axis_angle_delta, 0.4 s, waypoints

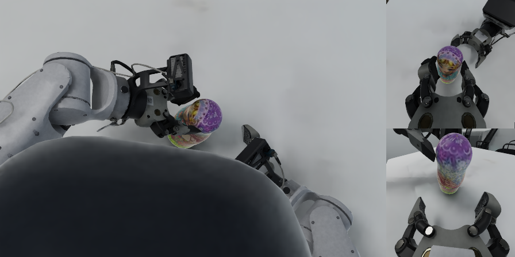R 435 -32 60, 53 84 -14, 84 -54 -7, 121. L 466 25 133, 20 -80 -57, -97 -25 0, 53. Camera 124 -36 985, 35 6 -94, 17 -98 0

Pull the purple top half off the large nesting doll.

right position: 0.0 0.0 0.0
left position: 0.5 -0.9 0.1; rotation: 0.02 0.02 -1.00 2.4; gripper: 5.3
